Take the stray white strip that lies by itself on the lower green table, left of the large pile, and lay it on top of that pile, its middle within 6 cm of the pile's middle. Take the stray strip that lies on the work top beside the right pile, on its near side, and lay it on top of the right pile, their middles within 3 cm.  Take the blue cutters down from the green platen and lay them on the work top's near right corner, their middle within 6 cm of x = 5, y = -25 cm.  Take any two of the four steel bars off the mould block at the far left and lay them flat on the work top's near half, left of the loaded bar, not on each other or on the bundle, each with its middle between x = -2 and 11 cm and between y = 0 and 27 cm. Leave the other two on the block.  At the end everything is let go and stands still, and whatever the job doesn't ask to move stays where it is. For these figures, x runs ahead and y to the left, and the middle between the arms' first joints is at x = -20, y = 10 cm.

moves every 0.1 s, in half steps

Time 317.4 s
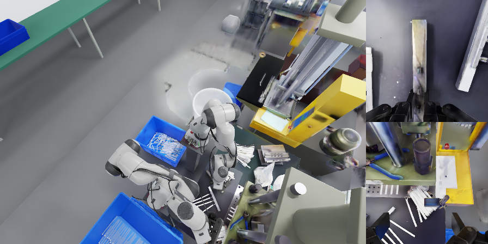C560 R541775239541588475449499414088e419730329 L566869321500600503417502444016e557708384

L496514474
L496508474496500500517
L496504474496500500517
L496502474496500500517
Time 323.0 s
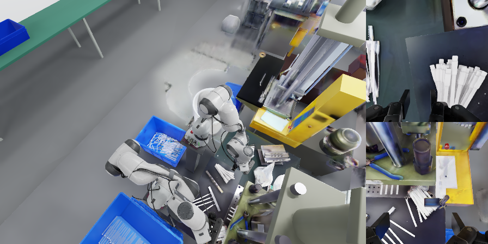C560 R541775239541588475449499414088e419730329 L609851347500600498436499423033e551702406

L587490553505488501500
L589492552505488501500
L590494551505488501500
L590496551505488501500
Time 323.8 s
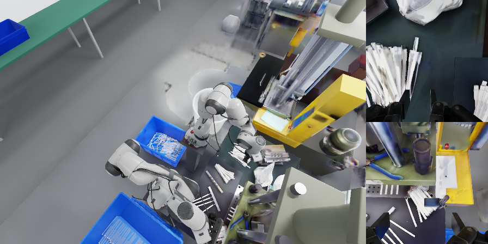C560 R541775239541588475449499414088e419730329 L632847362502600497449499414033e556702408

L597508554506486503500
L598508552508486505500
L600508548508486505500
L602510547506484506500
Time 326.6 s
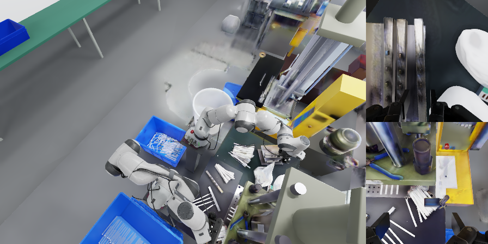C560 R541775239541588475449499414088e419730329 L703846360501600497506497400033e599726392

L534528503506494503500
L528528504506494503500
L523526507508494505500
L517524509508494505500
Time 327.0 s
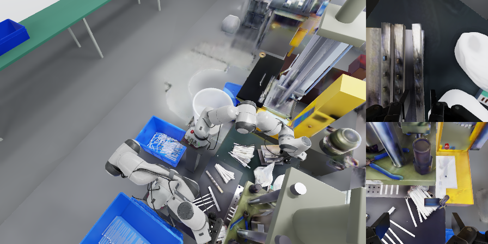C560 R541775239541588475449499414088e419730329 L705847359501600497506497400033e600728391

L515522510506494503500
L515522510506494503500
L513522511506494503500
L512520509505496501500
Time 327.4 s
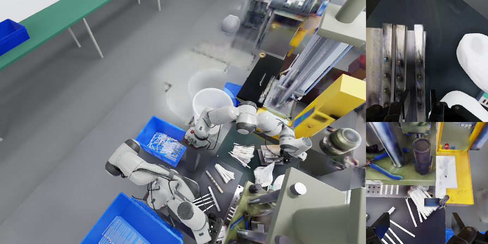C560 R541775239541588475449499414088e419730329 L706848360500600498508498400033e601729391

L510516506505498501500
L505508501
hold
L500496500
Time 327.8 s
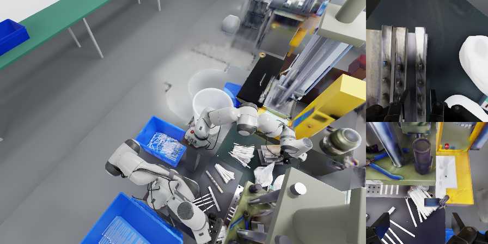C560 R541775239541588475449499414088e419730329 L707850360499600499509499400033e603732390

L497494502
L498496504
L496498505
L495498503
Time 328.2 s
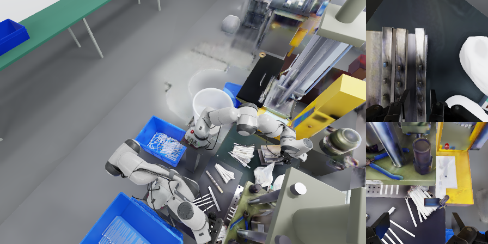C560 R541775239541588475449499414088e419730329 L707850360499600500508500400033e603732390

L495498503
L494498501
L496498500
L496498500
L496498500
L496498500
L496498500
L496498500
L496498500
L496498500
hold
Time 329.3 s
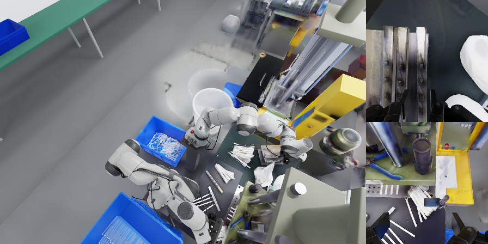C560 R541775239541588475449499414088e419730329 L707850361499600500508500400033e603731390

hold
hold
hold
L504512495499498498500
L507524491
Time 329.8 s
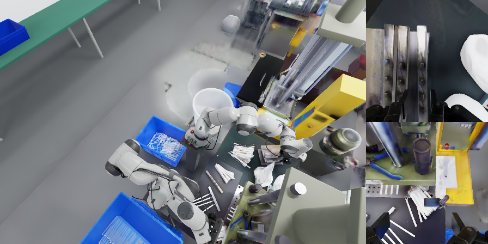C560 R541775239541588475449499414088e419730329 L706850361499600500508501400033e603731390

L508536490
L511544491
L514550492
L517552493
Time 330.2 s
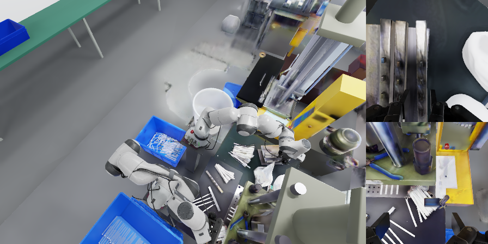C560 R541775239541588475449499414088e419730329 L705854361498600501508501400033e603732389

L517546493
L518540492
L518530492498498497467
L518524492498498497467
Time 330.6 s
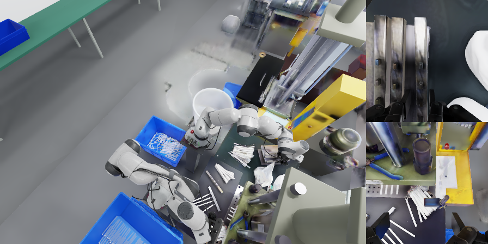C560 R541775239541588475449499414088e419730329 L705858361498600501508501400025e604734389

L518518492498498497470
L520514491498498497479
L518514492498498497486
L518514492498498497486
L518512492498498497486
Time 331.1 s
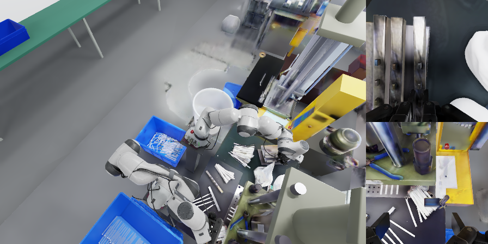C560 R541775239541588475449499414088e419730329 L705858361498600501509501400014e604734389

L518512492
L511494496
L503476498
L497444499
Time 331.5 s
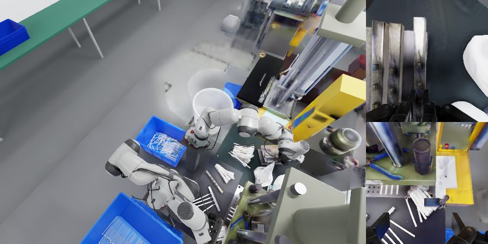C560 R541775239541588475449499414088e419730329 L707858360500600501509501400014e605735388

L496412500
L496414500
L489422504
L482440508
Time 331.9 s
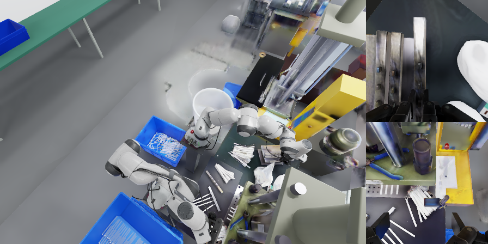C560 R541775239541588475449499414088e419730329 L709852358502600500509500400014e604733389

L478456510
L477462511
L477464511
L481464511
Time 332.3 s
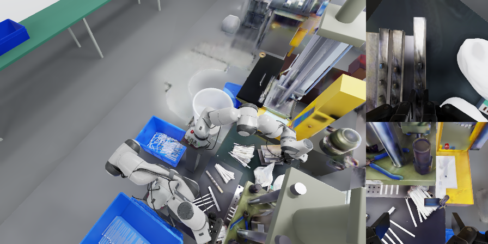C560 R541775239541588475449499414088e419730329 L708850359500600500509500400014e603732389

L485472511
L489484509
L491498505
L495506503
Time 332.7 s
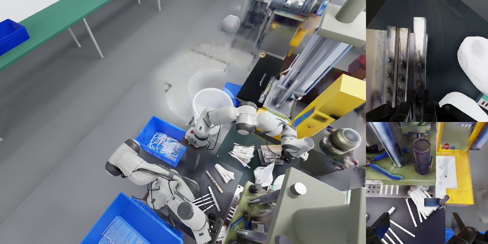C560 R541775239541588475449499414088e419730329 L706846360499600500510500400014e601730390

L498508501
L502506499
L506502499
L508500498
L508500498
L508500498
L508500498
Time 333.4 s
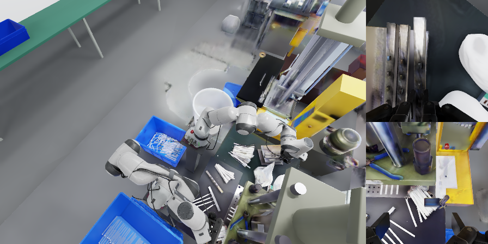C560 R541775239541588475449499414088e419730329 L705847360499600501509501400014e601729390

L508500498
L506502499
L504502500
L504502500
hold
L480502517500508500490
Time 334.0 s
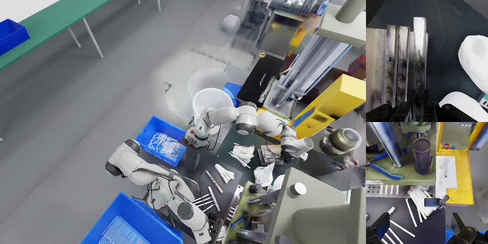C560 R541775239541588475449499414088e419730329 L706847360500600500509501400014e601729390

L455502534500516500490
L432502549500522500490
L410496560498526501490
L401490565498526501490
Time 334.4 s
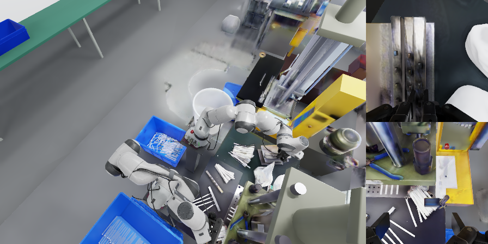C560 R541775239541588475449499414088e419730329 L700849366500600502499502400014e598725392

L395486566497528502490
L392486566497528502490
L391486564497528502490
L388488559496528500490
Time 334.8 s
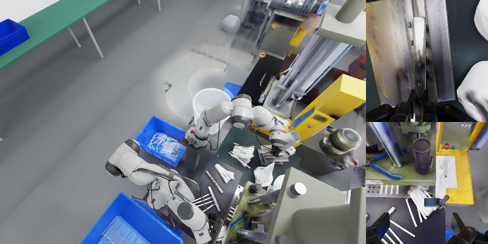C560 R541775239541588475449499414088e419730329 L690848374500600502488502401014e592719396

L387488553497530499490
L384488543497530499490
L381488535497530499490
L380486522496528500490
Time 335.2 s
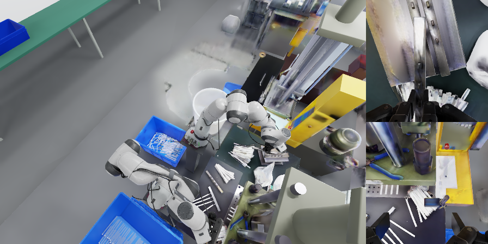C560 R541775239541588475449499414088e419730329 L675849381499600502473502404014e582712402

L378486514496528500490
L380488501497528499490
L380488494497526499490
L383488483497526499490
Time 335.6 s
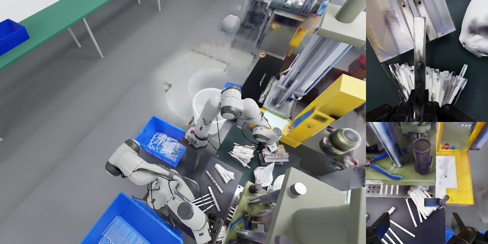C560 R541775239541588475449499414088e419730329 L660849381499600501461501408014e573707405

L385490475497524499490
L390490467496524498490
L392490462498522497490
L396490457498520497490
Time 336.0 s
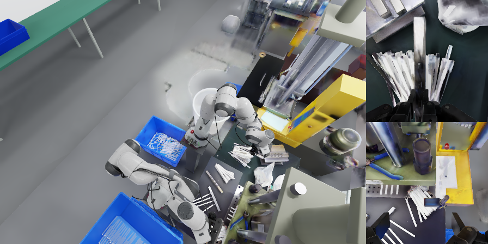C560 R541775239541588475449499414088e419730329 L646850376499600501451500413014e565704407

L398490453499518498490
L402490451499516498490
L403490450499514498490
L405492449498514497490
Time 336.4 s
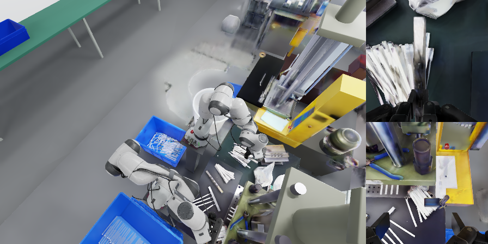C560 R541775239541588475449499414088e419730329 L633850368499600501442500418014e558702408

L406492451498514497490
L406494451498512497490
L406494451499512498490
L408494450499510498490
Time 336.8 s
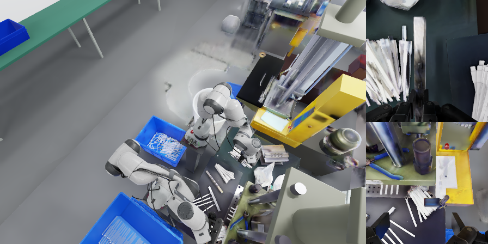C560 R541775239541588475449499414088e419730329 L621850361499600502435501424014e553702408

L407492448497510499490
L409494447497510499490
L408494450497510499490
L408494450497510499490
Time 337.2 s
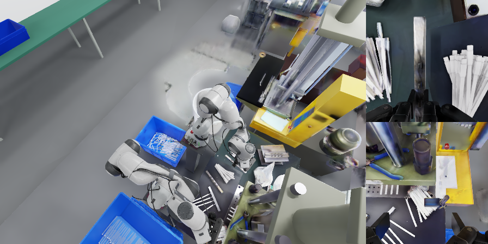C560 R541775239541588475449499414088e419730329 L610851353499600502430501429014e550701408

L408494450496510498490
L408494450496510498490
L409496452497510499490
L409496452497510499490
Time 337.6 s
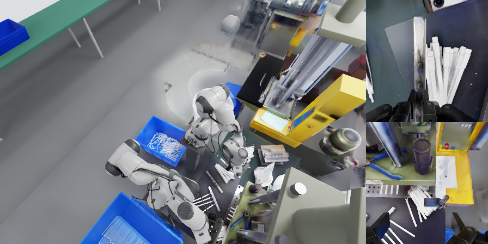C560 R541775239541588475449499414088e419730329 L596851344500600502424501435014e546701408

L412496452497510499490
L413498451497510499490
L413500451497510499490
L414510453497510499490
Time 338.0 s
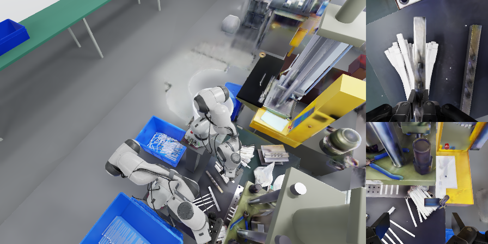C560 R541775239541588475449499414088e419730329 L584851336500600501419501441014e544701407

L416522452498508501490
L435548464498506501490
L453566475
L472566484
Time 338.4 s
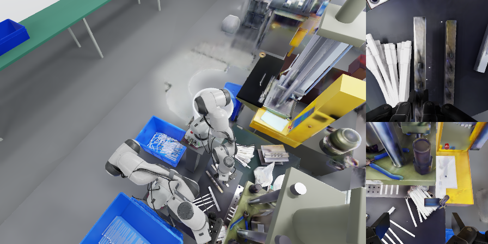C560 R541775239541588475449499414088e419730329 L575855331502600500416501445014e545702403

L483564491
L491556493
L498548492
L500540493
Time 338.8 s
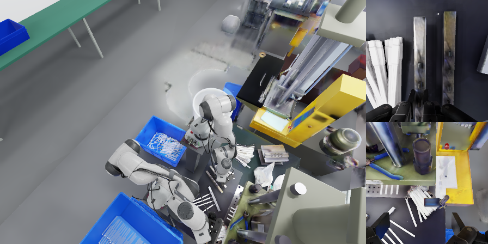C560 R541775239541588475449499414088e419730329 L573864331501600500416501446014e552704394

L503534494
L503524494
L501520495
L501520495
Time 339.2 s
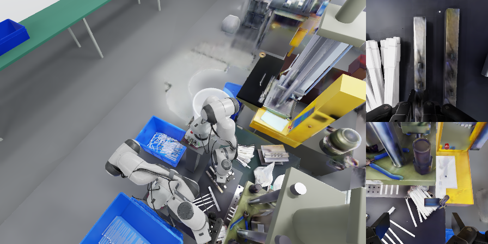C560 R541775239541588475449499414088e419730329 L573867331500600500416501446014e556706390

L500520496
L500522496
L497518495
L495512496
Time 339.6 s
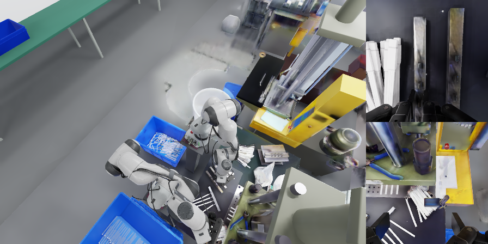C560 R541775239541588475449499414088e419730329 L574869331501600500416501446014e559707388

L494508494501498502519
L494508497501498502519
L494508497501498502519
L493510500501498502511
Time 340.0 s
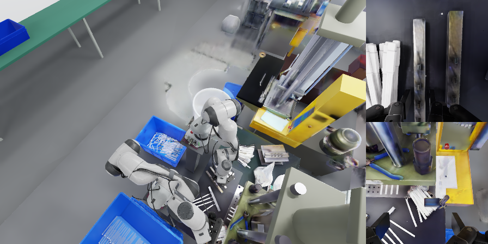C560 R541775239541588475449499414088e419730329 L574869330501600500416501445032e559707388

L491510501
L494508501
L496504500
hold
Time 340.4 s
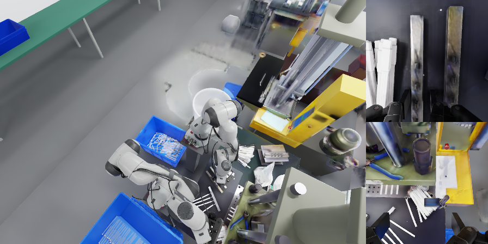C560 R541775239541588475449499414088e419730329 L573871330500600501417500445033e559707387

hold
hold
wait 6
R516508507496490505460 L504468502
R530518515493482511460 L505438504
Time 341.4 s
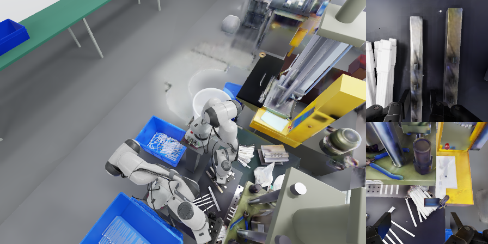C560 R541776239541588475451499413080e419729328 L573870329499600500417499444033e558707388

R544526520490474515460 L506412506
R555532523488468519460 L525400527502496499500
R561532520485466518460 L541400546502492496500
R563528516485466518469 L550406561502490496500
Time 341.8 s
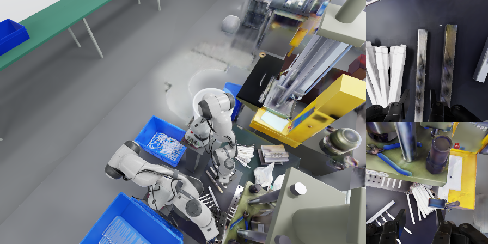C560 R547780243537590477464491407043e421725323 L576858329500600499419499441033e549703398

R562526515485466518478 L556418571502488496500
R562526515483466519488 L561426576502486499500
R562526515483466519500 L562430577500484500500
R563526516483466519500 L561434576501484502500
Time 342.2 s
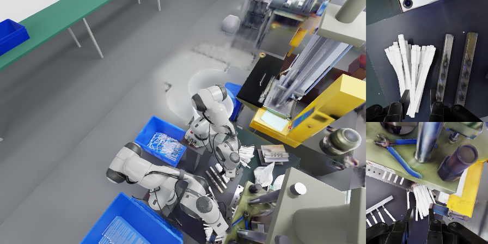C560 R554785246532592476480482404026e427718318 L586847336502600499425501434033e540701411

R564526518485466518500 L560434574501484502500
R566526517485466518500 L556434571501484502500
R566526517485466518500 L556436571500484500500
R566528517485466518500 L556436571500484500500
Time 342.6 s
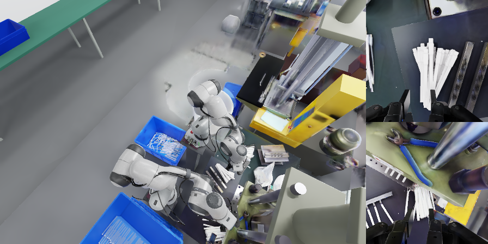C560 R561789250527593475497475403026e434712313 L595838344502600499432500426033e534702419

R566528517485466518500 L556436571500486500500
R569528515484464516500 L557436573501486502500
R572528516484464516500 L558436570501486502500
R574528515486466515500 L560436567503486501500
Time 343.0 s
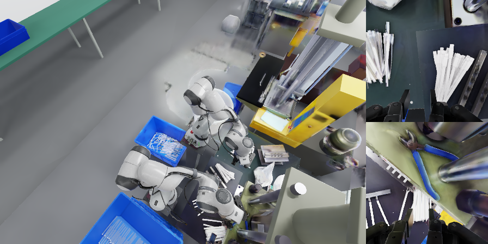C560 R569793252523594473515469406026e443707308 L605830352503600498440500420033e527703425

R574526512487468517500 L559436565503486501500
R572524509488470514500 L554440561503488501500
R569520506489474513500 L549446555501490502500
R563516505492478510500 L540454548502492503500
